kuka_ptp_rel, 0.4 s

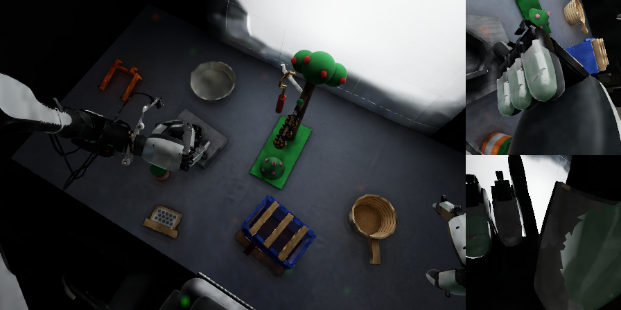R joints -37 -26 46 2 25 -67, 421 -274 185, 10 39 -91, -92 -33 -23, 95, tips 29 132 73, 30 10 82, 22 75 8, 38 73 -4, 53 71 -16. L joints 80 -65 87 37 -82 114, 420 273 47, 63 -7 -78, -12 -99 0, 67, tips 24 -118 81, 24 -27 84, 19 -74 16, 36 -73 4, 52 -73 -8. Camera 186 16 740, 32 19 -93, 51 -86 0

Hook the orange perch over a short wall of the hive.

L: PTP_REL {A1 -4.52, A2 5.20, A3 -6.68, A4 -8.97, A5 0.91, A6 -2.03}
L: GRIP(76.1)
